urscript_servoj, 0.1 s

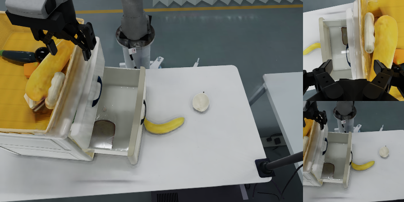R joints -8 -1 5 -97 -4 103 -45, 584 -51 472, 11 -7 -99, -5 -100 6, 80. Camera 909 195 865, -47 -5 -88, -11 99 1
servoj([-0.1472, -0.0116, 0.0845, -1.6850, -0.0625, 1.7892, -0.7933])
rq_move(15)

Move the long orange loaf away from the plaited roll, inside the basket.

servoj([-0.2210, -0.0855, -0.0061, -1.7537, 0.0203, 1.8068, -0.9421])
rq_move(16)
